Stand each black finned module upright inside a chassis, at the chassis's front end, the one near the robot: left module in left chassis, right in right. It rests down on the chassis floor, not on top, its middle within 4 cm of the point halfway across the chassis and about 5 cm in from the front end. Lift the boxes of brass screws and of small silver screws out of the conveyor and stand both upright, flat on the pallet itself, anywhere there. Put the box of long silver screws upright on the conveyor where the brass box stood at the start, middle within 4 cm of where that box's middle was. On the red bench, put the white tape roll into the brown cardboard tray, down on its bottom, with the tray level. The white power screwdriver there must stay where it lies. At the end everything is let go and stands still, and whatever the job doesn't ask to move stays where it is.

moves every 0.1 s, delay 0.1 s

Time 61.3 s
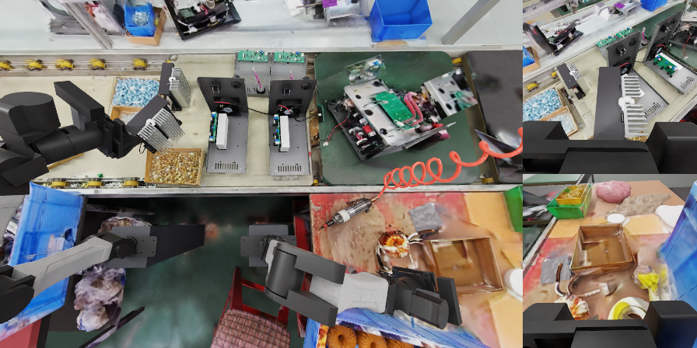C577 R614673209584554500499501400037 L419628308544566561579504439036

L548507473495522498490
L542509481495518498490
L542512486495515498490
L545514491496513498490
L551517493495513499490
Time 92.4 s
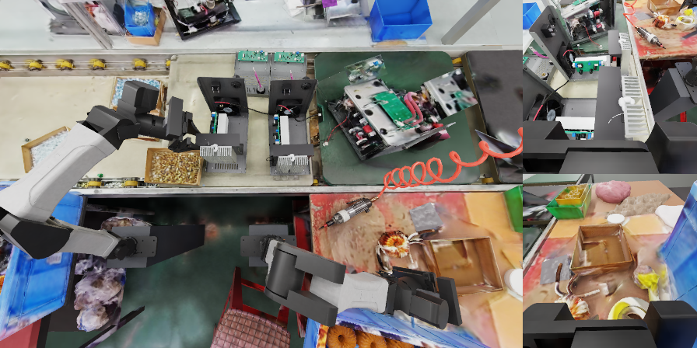C577 R614673209584554500499501400037 L455653313579562502498506400036

L498511494494499502490
L498511495495499502490
L498511496495499502490
L499510497496499502490
L502490504504500499490
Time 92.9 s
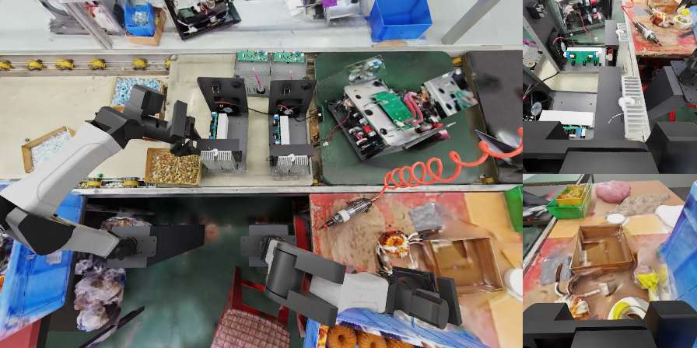C577 R614673209584554500499501400037 L454661310575565495499493400036

L500500500500500500490
L500500500500500500490
hold
hold
hold
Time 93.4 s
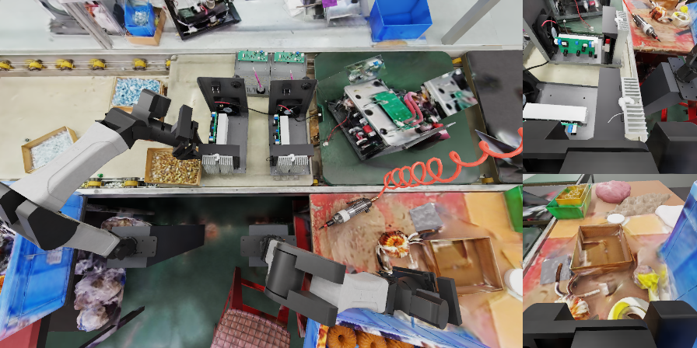C577 R614673209584554500499501400037 L453664308574566492499489401036

L500496502501500499490
L500493503502500498490
L501485505503501495490
L502477508505501491490
L504473508506502490490
L504469509507502489490
L505469508507502490490
L505470508508502490490
L506470508508502490490
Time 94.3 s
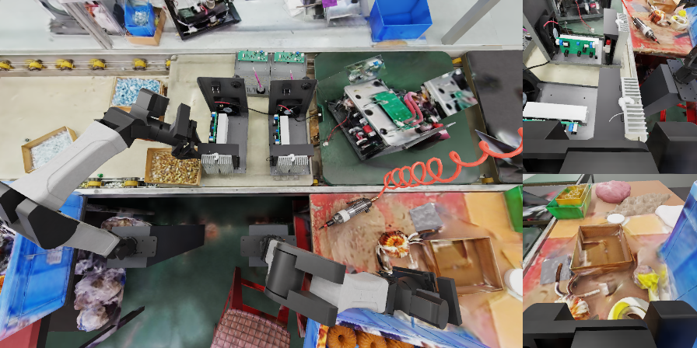C577 R614673209584554500499501400037 L453664309576565492499488401036

L506470507508502491490
L506470507508502491490
L506470507508502491490
L506471507508502491490
L506472506508502492490
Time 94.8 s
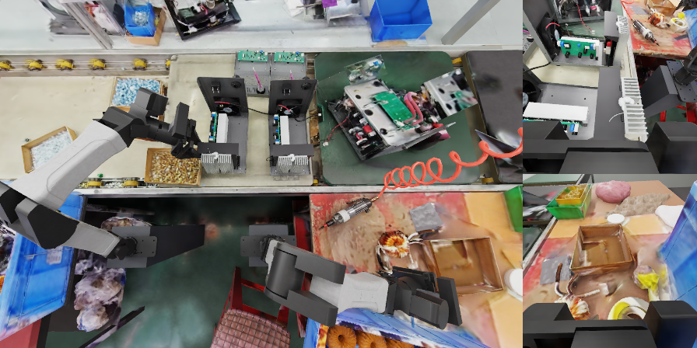C577 R614673209584554500499501400037 L453663309577563492499488401036

L505474504507502494490
L504477503507502496490
L503481503506501497490
L502488503504501498490
L501495501
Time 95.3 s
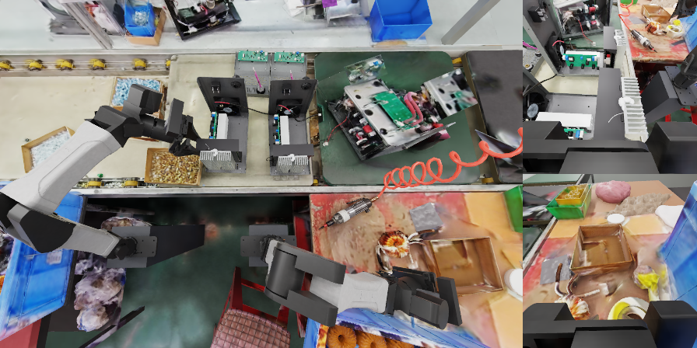C577 R614673209584554500499501400037 L454657310581559494497494400036

hold
L499503501
L499503501
L499503500
L499503500
L499504500
L499503500
L499503501
L499503501
L500503501
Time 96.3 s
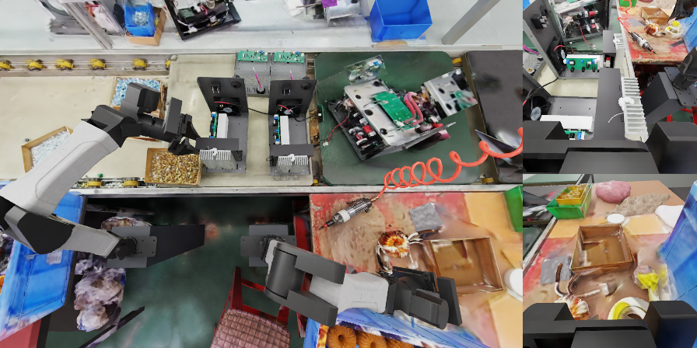C577 R614673209584554500499501400037 L454656310581558494496495400036

L500502501
L501506501
L502509501
L502513501
L503518500498499501490
L501525497496499501490
L500531494495499502490
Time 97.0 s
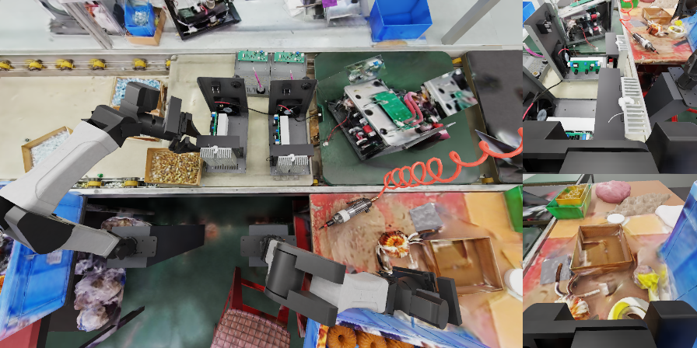C577 R614673209584554500499501400037 L455656313582557497497499400036

L498531492493499503490
L498529492493500503490
L499527493494500502490
L499529493494500502490
L499529492494500503490
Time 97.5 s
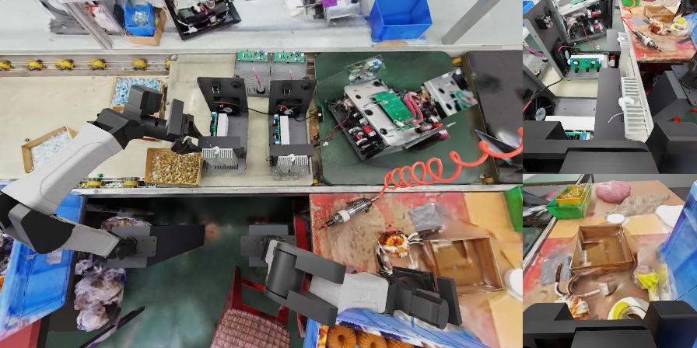C577 R614673209584554500499501400037 L455659313582557497497500400036

L498529491494500503490
L498529492494500502490
L498529492494500502490
L498526492494500503490
L499523491494500502490
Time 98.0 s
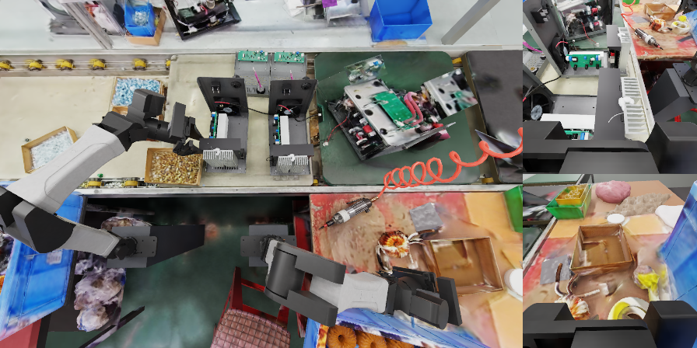C577 R614673209584554500499501400037 L455663313582558497497499400036

L499521492494500502490
L498521492494500502490
L499520492494500502490
L499520491494500502490
L499518492495500502490
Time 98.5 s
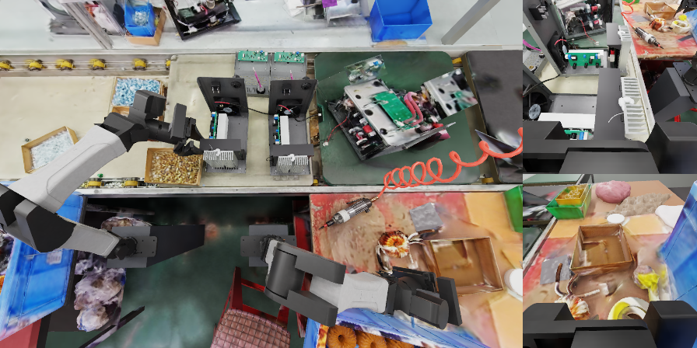C577 R614673209584554500499501400037 L455665312581558496497497400036

L499511495496500501490
L500504498
L500504499
L500503499
L500503499
L500503499
L500503499
L500503499
L499503499
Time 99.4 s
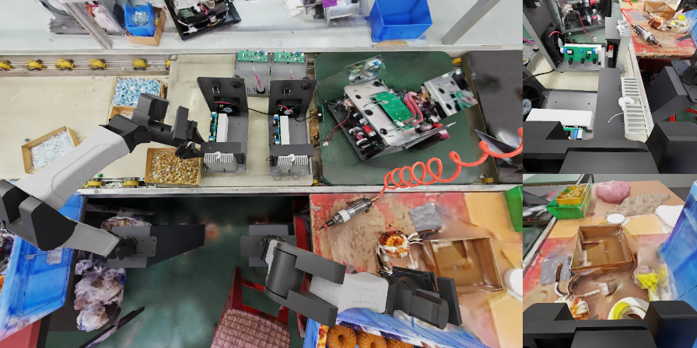C577 R614673209584554500499501400037 L455667311581558495497495400036

L499503499
L499503499
L499503499
L499503499500500501531
L499503499500500501531
L499503500500500501529
L497504501500499503509
L496505503501498504500
L496505503501498504500
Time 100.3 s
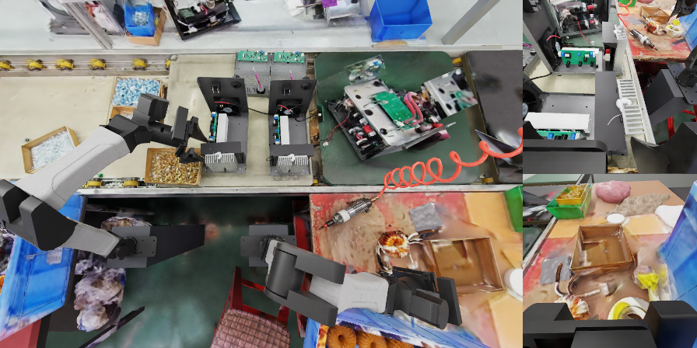C577 R614673209584554500499501400037 L456667310583556493496493400067

L496505503501498504500
L497505503501498504500
L497504502501499503500
L498502501
hold
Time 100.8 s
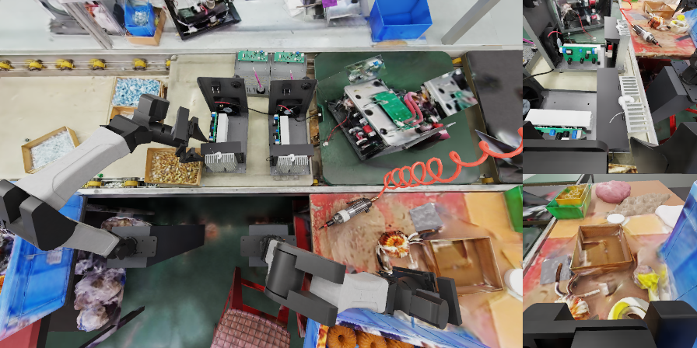C577 R614673209584554500499501400037 L455668311581558494497494400067

hold
hold
hold
L499497501
L497495501
L492489502
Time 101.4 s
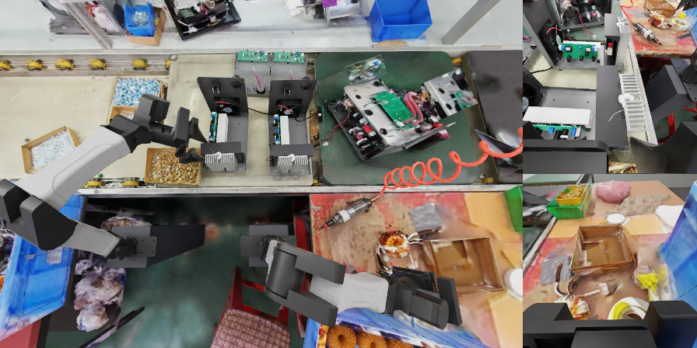C577 R614673209584554500499501400037 L454668310580559494498493400067

L488482504
L485476507503499497500
L484469513506497496500
L483470513506493496500
L482469514506489496500
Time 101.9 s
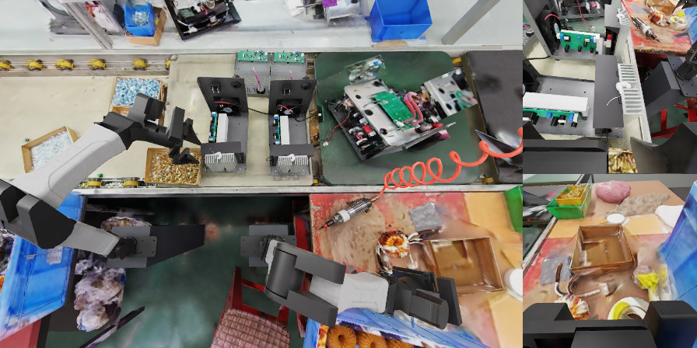C577 R614673209584554500499501400037 L448669309578562492500488401067

L479473514506483498500
L475483513503478500500
L472492510499474502493
L471497511497472502493
L470497512497471502500
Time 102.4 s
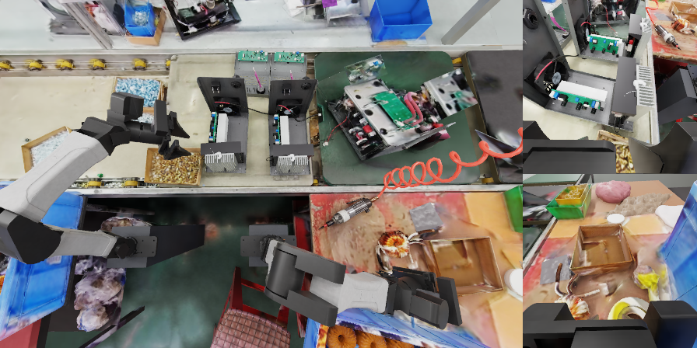C577 R614673209584554500499501400037 L441664315578562512521493402059

L470495512497471502500
L470495512498471502500
L470494512499471502500
L470495512499470502494
L470495513499470502494
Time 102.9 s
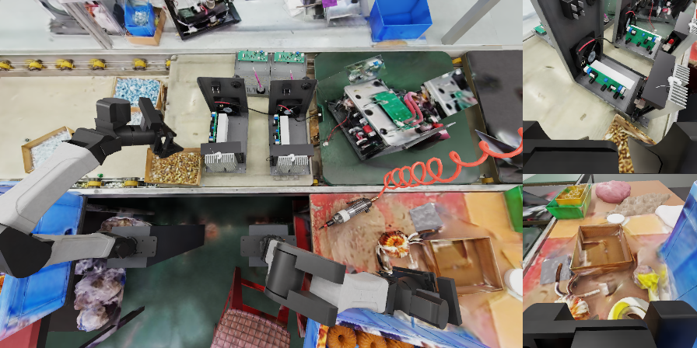C577 R614673209584554500499501400037 L431666319567566534552491415058

L470496513498470501495
L469497513498470501500
L469497513499470500500
L470496513500470500500
L471496512500470499495
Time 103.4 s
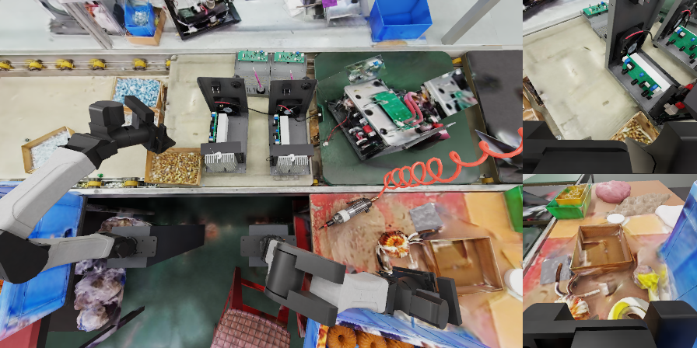C577 R614673209584554500499501400037 L421669323549571551578491438051

L471495512499469499495
L471496512499469499500
L471496512500469498500
L471498512500470498496
L471500512499470498500
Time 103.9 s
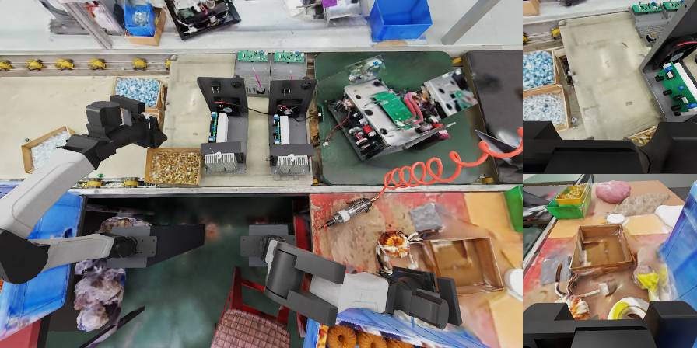C577 R614673209584554500499501400037 L412671327529573562594490468045

L472502512498470498495
L472504512498469498500
L472503513498469498500
L472500514499469499500
L473496517500470498495
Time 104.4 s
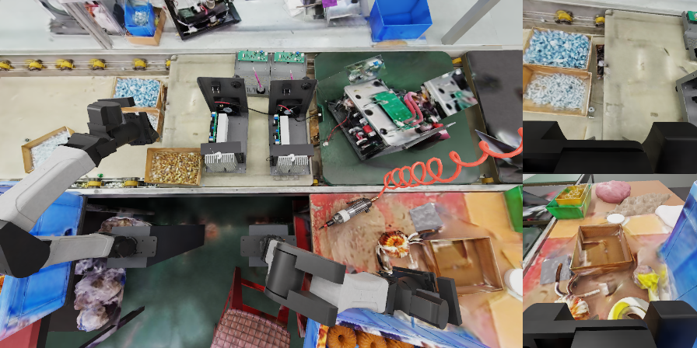C577 R614673209584554500499501400037 L403675329506577563600490503039

L474494519501470498495
L473494519502470498495
L473496518502470498500
L473497517502470497500
L473498516503469497500
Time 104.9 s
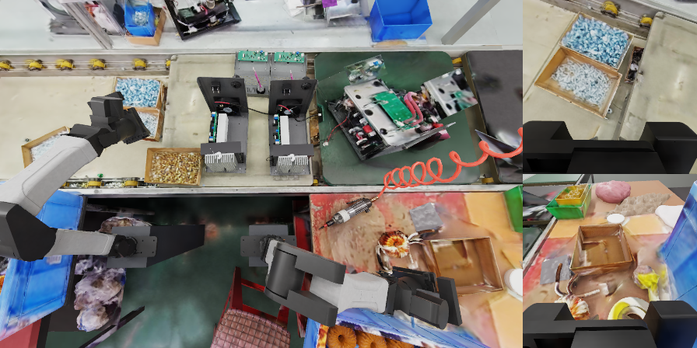C577 R614673209584554500499501400037 L394678332484581557593493536032

L474498516504469497500
L474499516504470497500
L474500515504470496500
L473501515505470496500
L474502514505470496500
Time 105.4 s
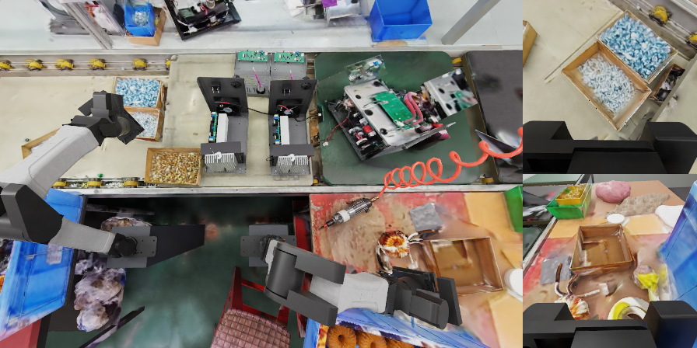C577 R614673209584554500499501400037 L385683335467583545574494566032

L474502515505470496500
L474503515505470496500
L474503515506470496500
L475503515506471497500
L478501514506473497500
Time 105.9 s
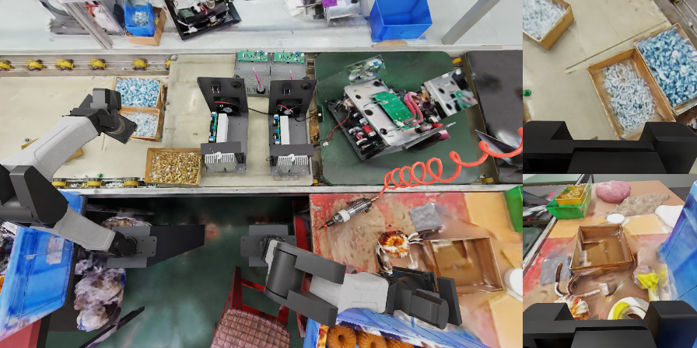C577 R614673209584554500499501400037 L375688336456585529547494588032

L482499514506478497500
L484497514506481498500
L486497513506484498500
L487497512506486498500
L488497510505487498500
